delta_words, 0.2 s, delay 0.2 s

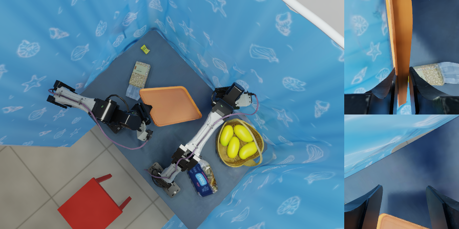R 242 1171 269, 31 85 42, 18 39 -90, 60. L -105 1072 187, 69 71 16, -58 67 -47, 14. Camera 1356, 0 99 15, 100 0 0

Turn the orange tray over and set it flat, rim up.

R left 1 down 7 near 1 tipnear 1 tipleft 1 open 1 L right 31 down 27 away 18 tipaway 15 cw 10 tipleft 1 close 14
